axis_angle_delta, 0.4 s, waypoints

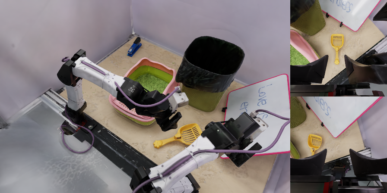R 187 -377 216, 60 -22 -77, -35 -94 0, 79. L 173 -136 204, 66 -48 -58, -59 -81 0, 59. Camera -272 -337 938, 50 39 -78, 61 -79 0

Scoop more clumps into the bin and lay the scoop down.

done
